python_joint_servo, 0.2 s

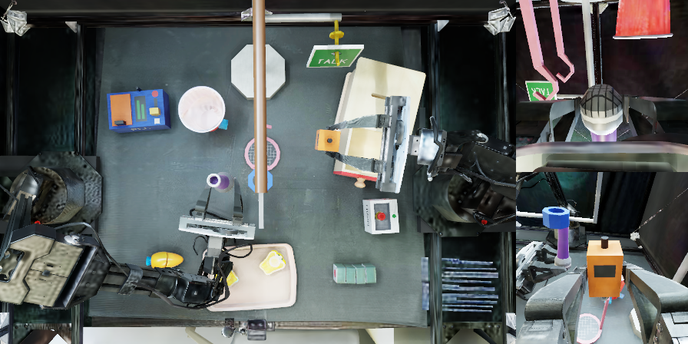R joints -32 -35 60 -50 -36 35, 91 -123 300, 7 100 -2, 98 -7 16, 31. L joints -27 34 14 76 104 42, 28 66 163, 99 -13 3, 13 99 4, 36. Camera 19 -3 861, 4 0 -100, 0 -100 0
right.servo_j([-0.553, -0.607, 1.048, -0.874, -0.628, 0.612])
right.gripper.move(0.031)
left.servo_j([-0.467, 0.599, 0.245, 1.330, 1.815, 0.737])
left.gripper.move(0.036)

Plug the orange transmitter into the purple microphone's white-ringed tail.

right.servo_j([-0.575, -0.564, 1.031, -0.903, -0.693, 0.691])
right.gripper.move(0.000)
left.servo_j([-0.477, 0.631, 0.205, 1.337, 1.810, 0.755])
left.gripper.move(0.000)
